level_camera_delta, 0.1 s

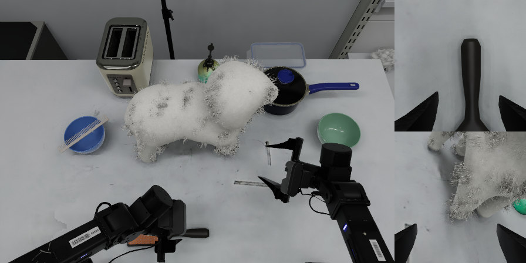R 165 753 278, -76 45 46, 23 -48 85, 85. L -77 829 117, 49 87 2, 0 2 -100, 55. Camera 895, -3 89 45, 100 3 0

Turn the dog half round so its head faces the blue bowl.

R503514517475482506501 L493473495497500504501
